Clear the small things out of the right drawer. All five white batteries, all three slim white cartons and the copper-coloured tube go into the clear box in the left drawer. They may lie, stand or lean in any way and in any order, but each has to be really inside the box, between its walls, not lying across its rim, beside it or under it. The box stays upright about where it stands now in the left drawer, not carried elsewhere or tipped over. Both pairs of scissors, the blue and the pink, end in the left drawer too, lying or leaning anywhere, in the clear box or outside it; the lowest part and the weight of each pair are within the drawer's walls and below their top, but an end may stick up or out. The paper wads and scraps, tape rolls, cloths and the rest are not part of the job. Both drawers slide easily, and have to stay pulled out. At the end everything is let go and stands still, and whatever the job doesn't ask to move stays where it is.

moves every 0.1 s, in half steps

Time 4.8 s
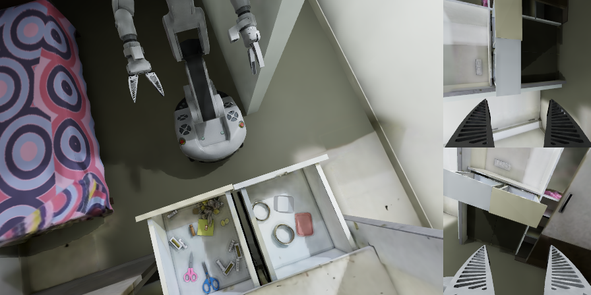C577 R418724359527538412413469461119e394685520 L544721395529535411490594534119e480686547 E500527

R521502487500490513500 L500528506503500503500 B500500501 E498503
R542504473499480525500 L498554514506498506500
R555496464495476530500 L495564515508498509500e538494520
R557494465495476530500 L495568517510498507500e553492527
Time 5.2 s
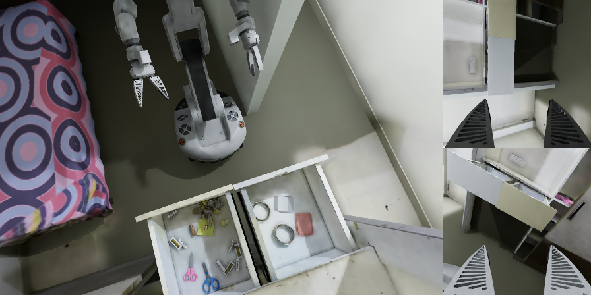C577 R425726355530543415425455450119e385696510 L544731398528540413485591538119e483685549 E500527

R554492466495474530500 L494570521510500507500
R550490465495474530500 L491568522510500507500
R549490465493476529500e449568386 L493566523510498509500e535492515
R544490465493476529500e457556382 L490566524510498509500e541492517
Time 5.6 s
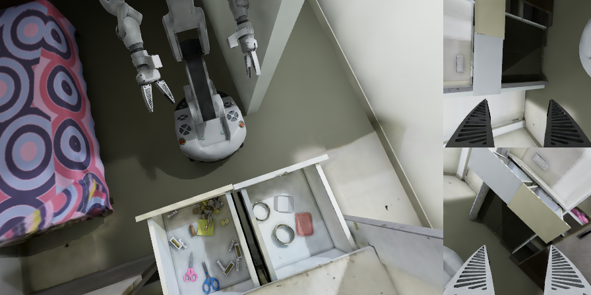C577 R435726350535549420446441440119e373709490 L543745402526548416480588544119e489684552 E500527

R542492467493476529500 L488566526510500507500
R538492466492476531500 L488566526510500509500
R537492468492474531500 L488564526510498509500
R533488466492474531500e475514384 L487564527510498509500
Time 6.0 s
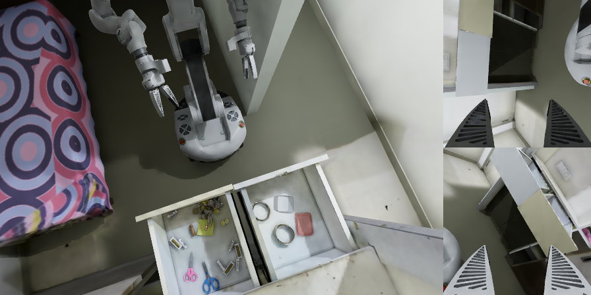C577 R442727345538554425468431435119e365715468 L541756406524554419476584549119e492684553 E500527

R530488470493476529500e481506392 L485562527508498509500e521496506
R532488470491476529500 L485562529508498509500e523498507
R528486471491474531500 L484564533510498507500
R527488473491474531500 L482562532510498507500
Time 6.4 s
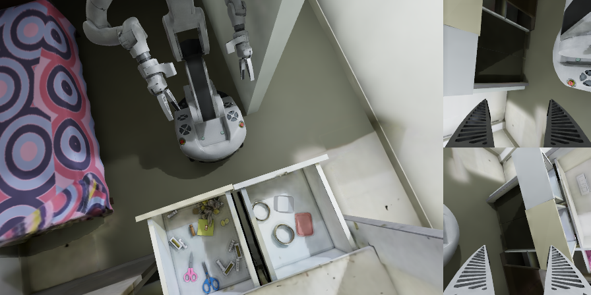C577 R449726341540560431499425434119e360714445 L537770413522561424470579554119e494683553 E500527

R525488474491474529500e468462394 L484560533510498507500
R521486473493474529500e466452391 L483560535510498507500
R515486473493474531500 L481560536510498509500
R516484476491474529500 L481560536510498509500e510500501
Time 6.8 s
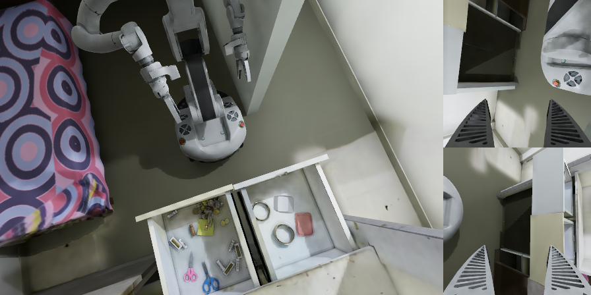C577 R454725337539565435526425440119e356707426 L534782420519567428466573559119e494684553 E500527

R517488480493474529500e481446419 L478558537510498509500e510500501
R515490484493472529500e479436418 L478556537510498509500
R504476472491474529500 L476554537510498509500
R506482479493474529500 L476554539510498509500
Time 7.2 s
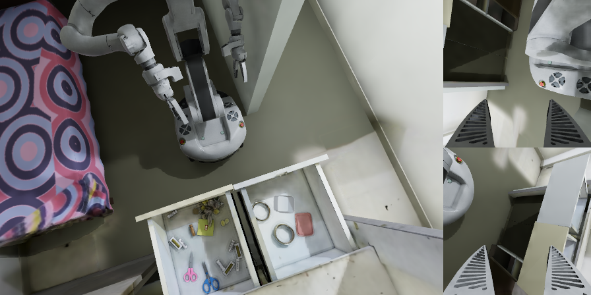C577 R456724335538571440549430448119e354698414 L530792426516572433462567563119e495684553 E500527

R507484483494472527500e490436438 L473554540510498509500
R501476477492472527500 L471552539510498507500
R498478480494474527500 L471550539508498509500
R498482487496472528500e494430450 L474552542510498507500
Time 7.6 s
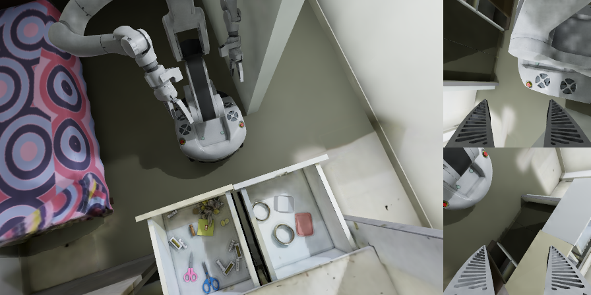C577 R458724334535578448573443463119e352685402 L524804435512578439457560567119e495684553 E500527

R494468479492472525500 L473550542510498509500
R493468481492472525500 L471548541510498509500
R490478493498472527500e497430463 L469546541508498509500
R486466485497472524500 L467544540508498509500
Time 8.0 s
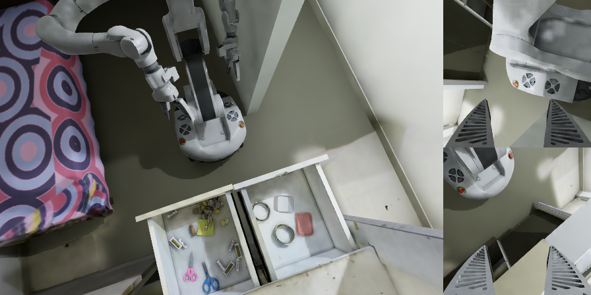C577 R456721334530584454588458481119e352673395 L519813444509583444453553571119e495684553 E500527

R483458480495472524500 L466542542508498509500
R480468490497470524500 L464542541510498509500
R479458487495470522500 L464540543510498509500
R475464494497470522500 L464540543508498509500e508502500
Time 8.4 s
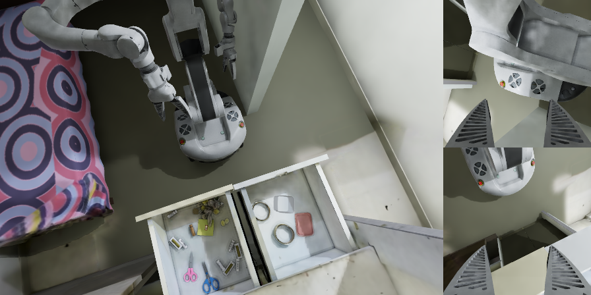C577 R452718334524589461596474501119e352661390 L512822453505587450450545574119e494684553 E500527

R471462498499470523500 L464540543508498509500e508502500
R470458495500470521500 L468538549510498507500
R473454494499472516500 L470534543508498507500
R475464501502476515500 L472528537508498509500
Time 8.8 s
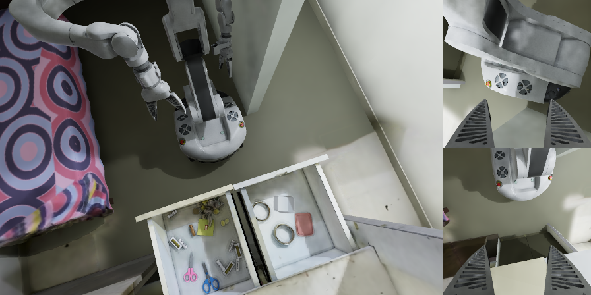C577 R446714335518593468597488520119e353650388 L506829462501590456447538576119e495685553 E500527

R476472503502480513500 L475522528506498506500
R489474496498488506500 L486512512
R490482499499490504500 L488510511501500502500
R486490506503490505500 L490510514
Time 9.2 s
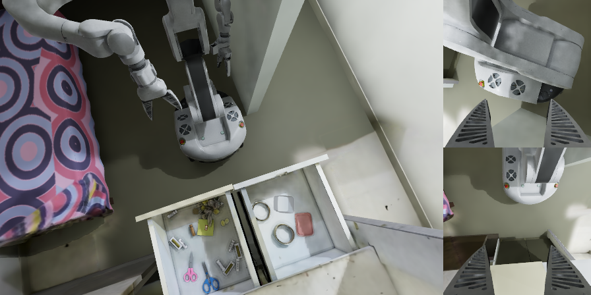C577 R443711335517594469596492529119e353645387 L503832466499591458446535576119e495685553 E500527

R484492505505490506500e499472504 L488510513501500502500
R486490504503492505500e499468504 L488508511
R494480498499492502500 L489506509503500503500
R496484501499494502500 L490504505
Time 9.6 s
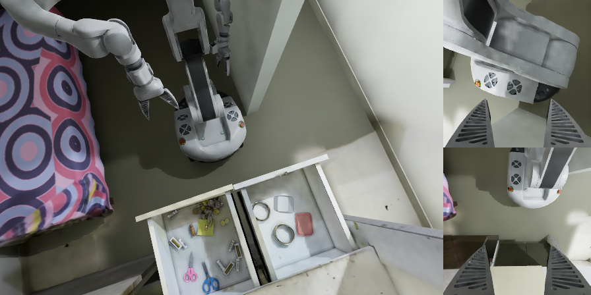C577 R440709336515595472594495534119e353641388 L502833469498591459445533577119e495685553 E500527

R494494505501494502500 L491504503
R492496506501494502500e499474504 L493504504501498502500
R492496506503494503500e498468506 L492506506
R498480493 L494504505
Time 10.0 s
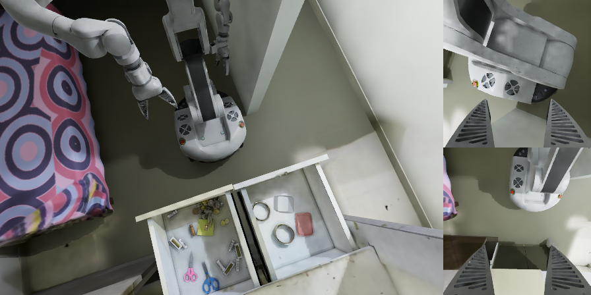C577 R438709337514596474593497538119e353637388 L500834470497592461445531577119e495685552 E500527

R501490496 L496502501
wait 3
B505500500
B510500500
B515501500
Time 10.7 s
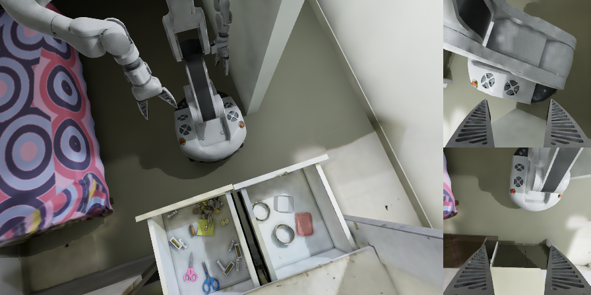C577 R438708337514596474592497538119e353636388 L500835470497592460445531577119e495685552 E500527

B519501500
B521501500
B521502499
B521502499
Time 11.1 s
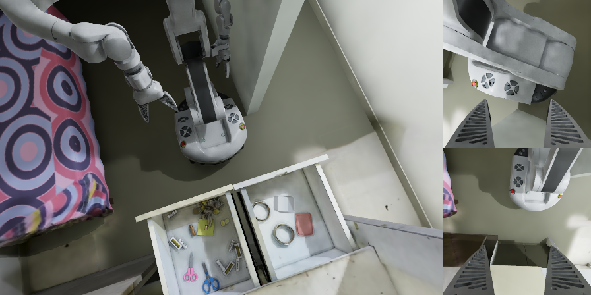C577 R440708332514596474592497538119e354636383 L501834465497592460444531577119e496685547 E500527

B521502500
B521503500
B522503500
B522503500
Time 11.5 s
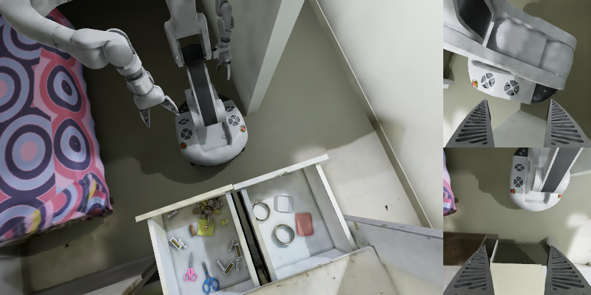C577 R441708328514596474592497538119e356636379 L503835461497592460444531577119e498685543 E500527

B522503500
B522503500
B521503499
B521504499
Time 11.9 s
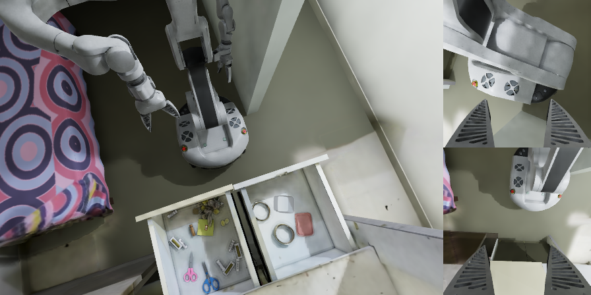C577 R443708323514596474592497538119e358636374 L505835456497592460444531577119e499685538 E500527

B521504500
B521504500
B521504499
B522503499
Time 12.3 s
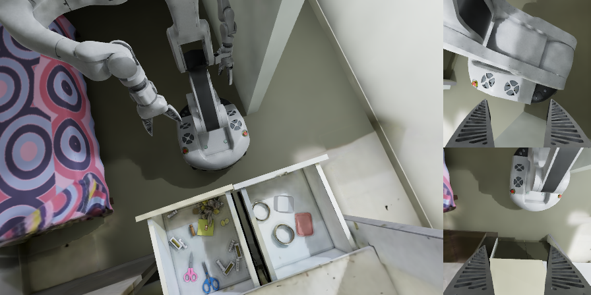C577 R445708318514596474592497538119e359636369 L507835451497592460444531577119e501685533 E500527

B522503499
B522503499
B522503500
B521503500
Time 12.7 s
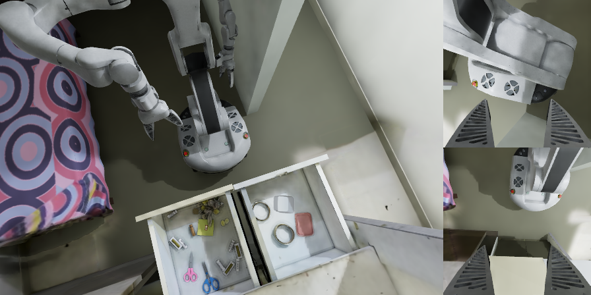C577 R446708314514596474592497538119e361636365 L508835446497592460445531577119e503685529 E500527

B521504499
B521504499
B521504500
B522504500
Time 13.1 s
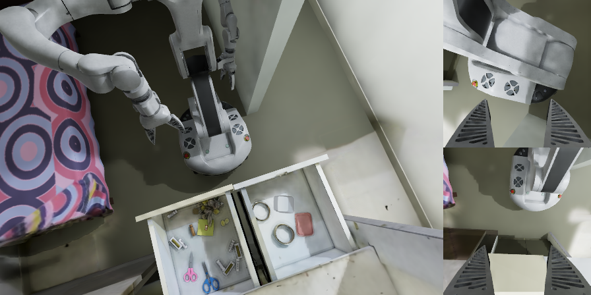C577 R448708309514596474592497538119e363636360 L510835442497592460445531577119e505685524 E500527

B522503500
B522503499
B521503499
B521503499
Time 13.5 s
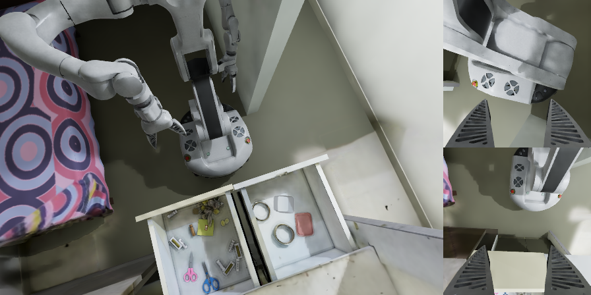C577 R450708304514596474592497538119e365636356 L512835437497592460445531577119e507685519 E500527

B521503500
B521504500
B522504499
B522504499
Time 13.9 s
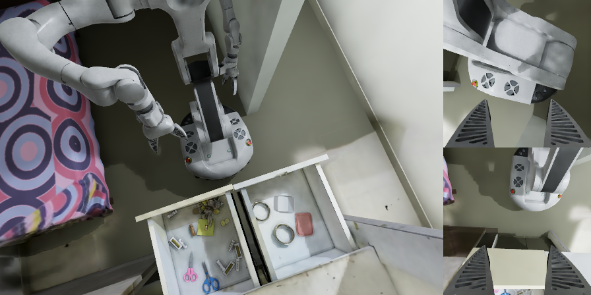C577 R452708300514596474593497538119e366636351 L514835433497592460445531577119e509685515 E500527

B522503499
B522503500
B521503500
B521503499
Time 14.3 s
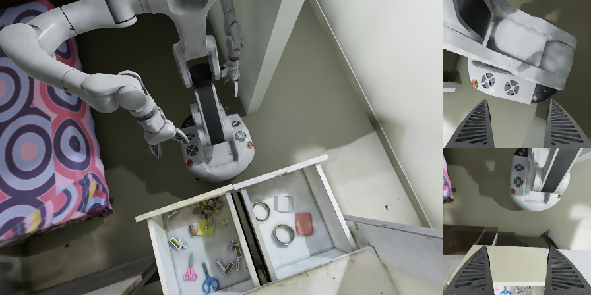C577 R453708295514596474593497538119e368636347 L516835428497592460445531577119e511685510 E500527

B521504499
B521504500
B521504500
B522503499
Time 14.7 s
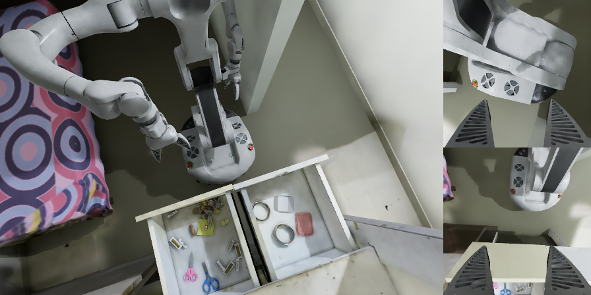C577 R455708291514596474593497538119e370636342 L517835423497592460445531577119e513685505 E500527

B522503499
B522503499
B522503500
B521504500
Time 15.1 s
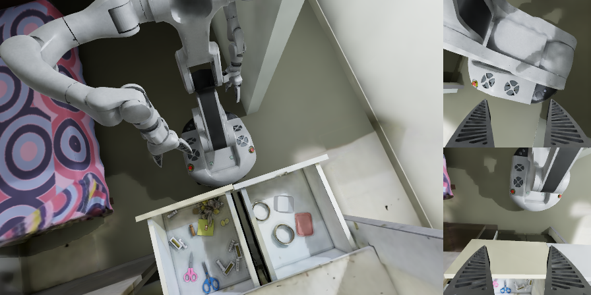C577 R456708287514596474593497538119e371636338 L519835419497592460445531577119e514685501 E500527

B521504499
B521504499
B521503500
B521503500
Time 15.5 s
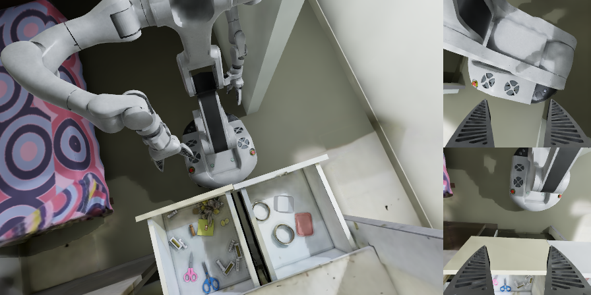C577 R458708281514596474593497538119e373636333 L521835414496592460445531577119e516685496 E500527

B522503499
B522503499
B522504499
B522504500
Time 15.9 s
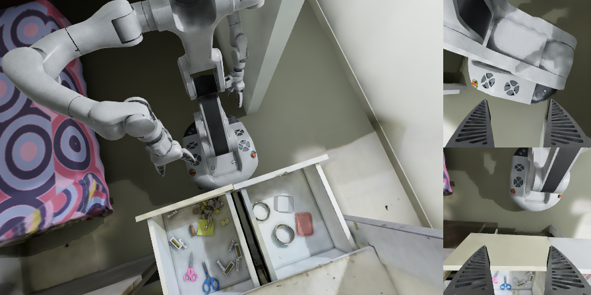C577 R460708277514596474593497537119e375636328 L523835409496592460445531577119e518685491 E500527

B521504500
B521503500
B521503499
B521503499
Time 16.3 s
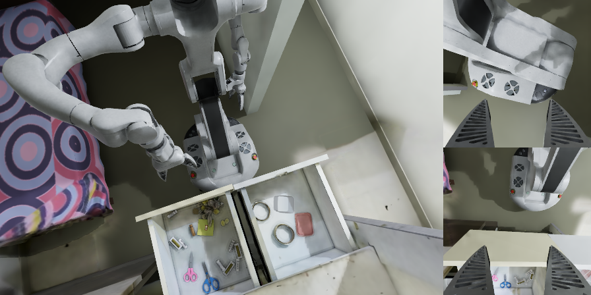C577 R462708272514596474593497537119e377636324 L524835404496592460445531577119e520685487 E500527

B521503499
B522504500
B522504500
B522504499
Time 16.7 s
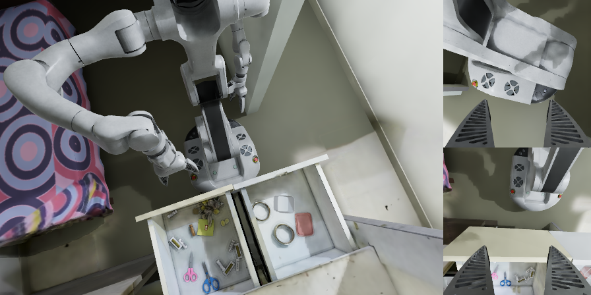C577 R463708268514596474593497537119e378636319 L526835400496592460445531577119e522685482 E500527

B522503499
B521503499
B521503500
B521503500
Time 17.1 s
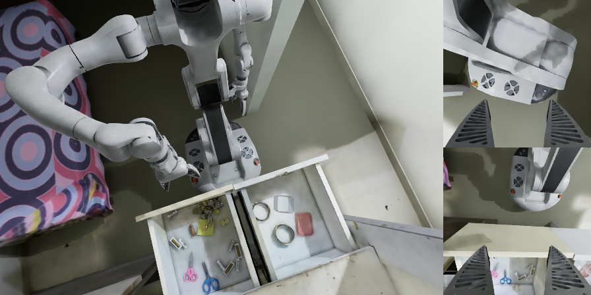C577 R465708263514596474593497537119e380636315 L528835396496592460445531578119e523685478 E500527

B521504500
B521504499
B522504499
B522503500
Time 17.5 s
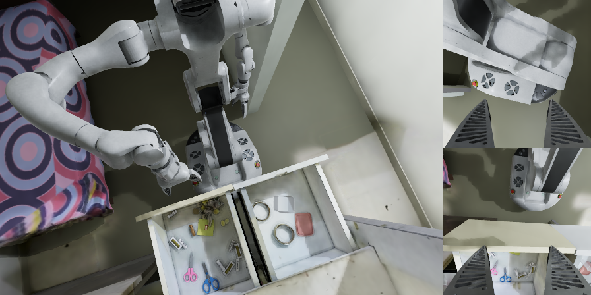C577 R466708259514596474593497537119e382636311 L530835391496592460445531578119e525685473 E500527

B522503500
B522503499
B521503499
B521504500
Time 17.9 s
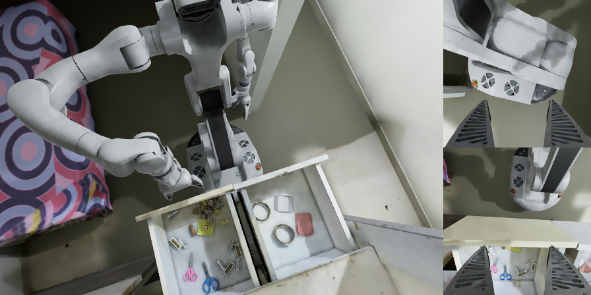C577 R468708254514596474593497537119e383636305 L531835386496592460445531578119e527685468 E500527

B521504500
B521504499
B521503499
B521503499
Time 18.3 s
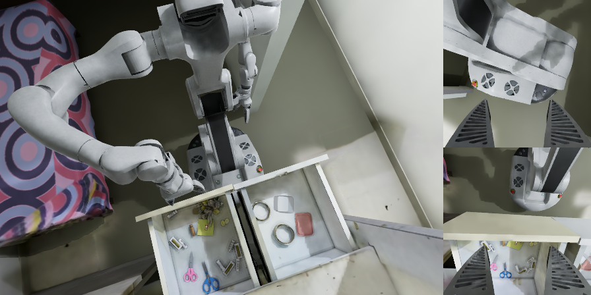C577 R470708249514596474593497537119e385636301 L533835381496592460445531578119e529685463 E500527

B522503499
B522503500
B522504500
B522504500
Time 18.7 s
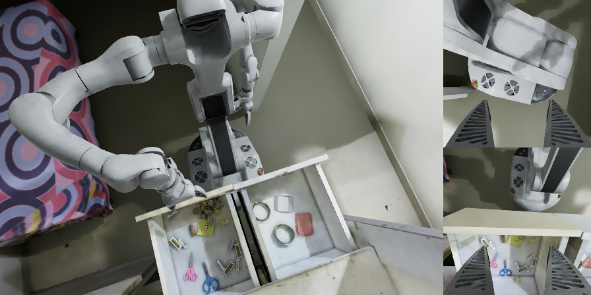C577 R472708244514596474593497537119e387636296 L535835376496592460445531578119e531685459 E500527

B521504499
B521503499
B521503499
B521503500
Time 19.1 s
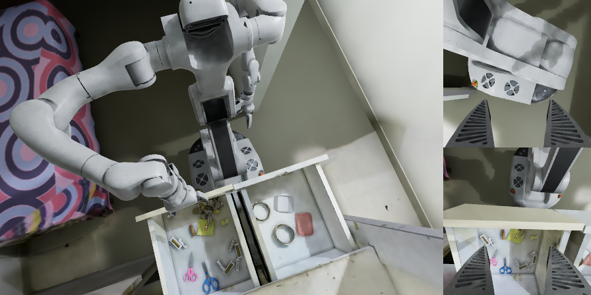C577 R473708240514596474593497537119e389636292 L537835372496592460445531578119e533685454 E500527

B521503500
B522504500
B522504499
B522504499
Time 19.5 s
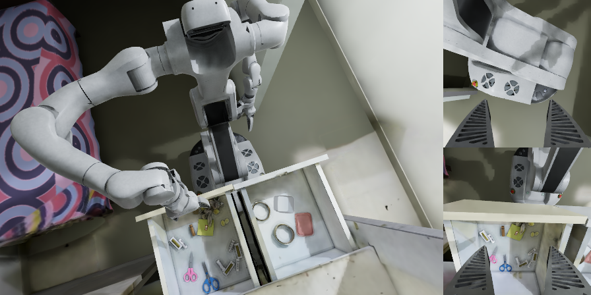C577 R475708235514596474593497537119e390636287 L539835367496592460445531578119e534685449 E500527

B522504500
B521503500
B521503499
B521503499
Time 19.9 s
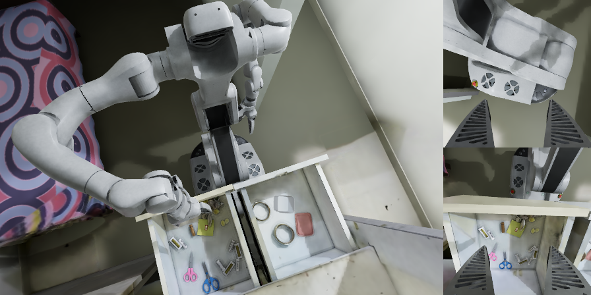C577 R477708230514596474593497537119e392636283 L540835362496592460446531578119e536685445 E500527

B521503499
B521504499
B522504500
B522504500
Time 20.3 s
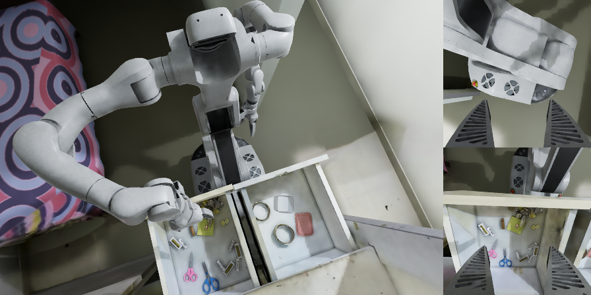C577 R478708226514596474593497537119e394636278 L542835358496592460446531578119e538685440 E500527

B522503500
B522503499
B516503499
B511503500
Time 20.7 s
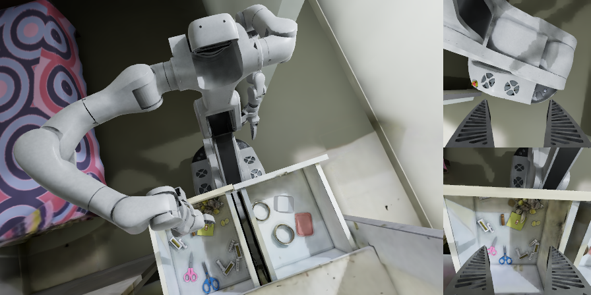C577 R480708221514596474593497537119e395636274 L544835353496592460446531578119e540685436 E500527

B506503500
hold
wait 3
B507502497
B511503494
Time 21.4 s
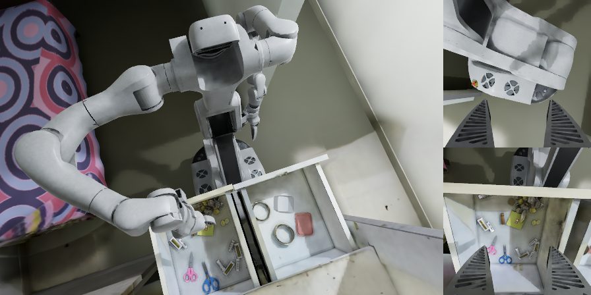C577 R480708221514596474593497536119e396636273 L544835352496592460446531578119e541685434 E500527

B516504492
B519504491
B521505490
B521505490
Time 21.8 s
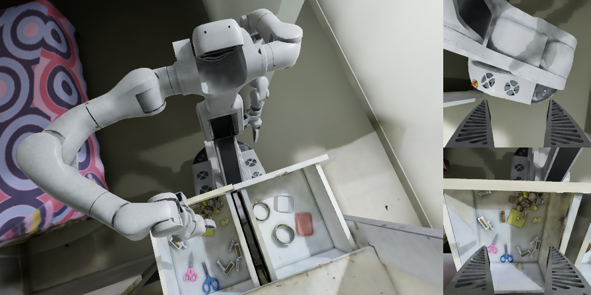C577 R480708218513596474594497535119e397636272 L547835349495592460447531579119e544685431 E500527

B521505490
B521505491
B521505491
B521505490
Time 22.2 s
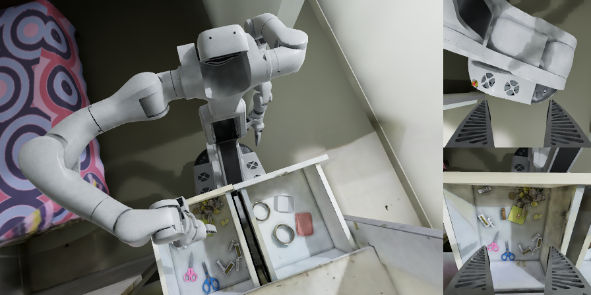C577 R481708214513596474594497533119e398636270 L550835343495592461449531580119e549685426 E500527

B521505490
B521505490
B521505491
B521505491
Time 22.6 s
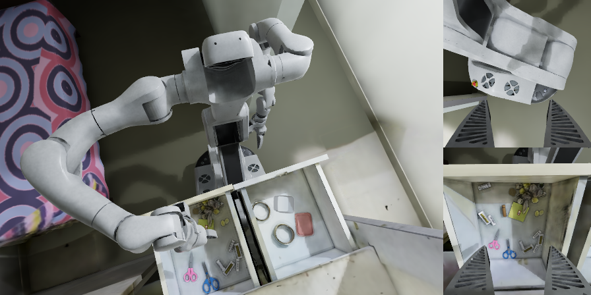C577 R481708210512596474595497531119e400636267 L553835337494592461450531581119e554685420 E500527

B521504490
B521504490
B521504490
B521505491
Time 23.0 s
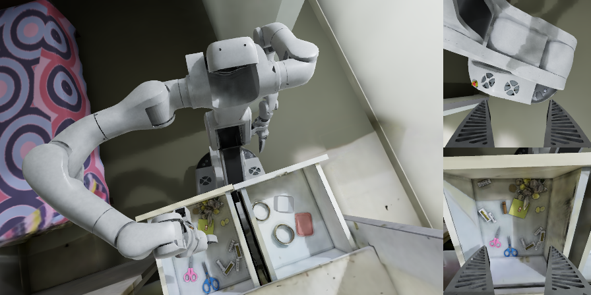C577 R482708206512596473596497529119e402636265 L556835332493592461452531582119e559685415 E500527

B521505491
B521505490
B521505490
B521505490
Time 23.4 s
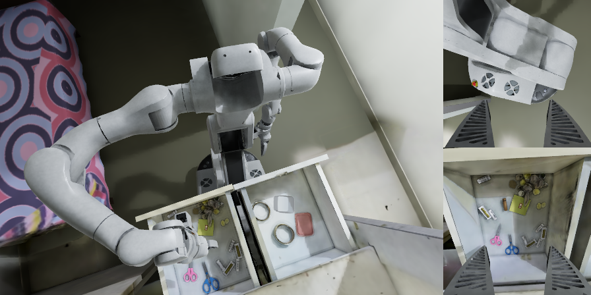C577 R482708202511596473596497527119e403636263 L559835327492592461454531583119e563685409 E500527

B521505490
B521505491
B521505491
B521505491
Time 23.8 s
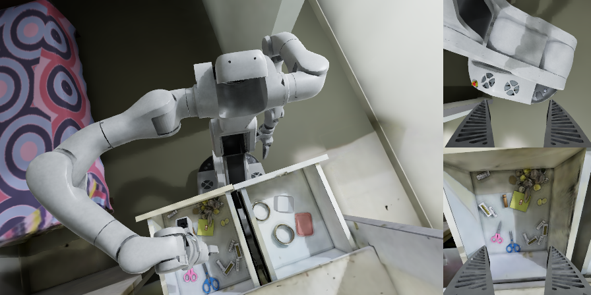C577 R482708198510596473597497525119e405636260 L562835321491592461455531584119e567685404 E500527

B516504493
B511504496
B506503498
hold
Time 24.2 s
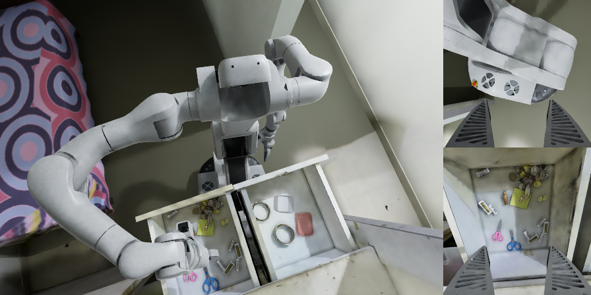C577 R483708196510596473597497524119e406636259 L563835318491592461456531584119e570685400 E500527

hold
hold
hold
R488518512506498503460
R476538527511496508460
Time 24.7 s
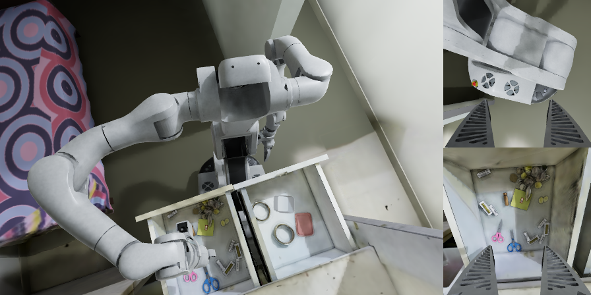C577 R481710197509596475597498525087e406637259 L563835318491592461456531584119e570685400 E500527

R469552534515494508460
R471554534515494506465
R473556532515494506474e500490502
R473556530515494508495e504484499
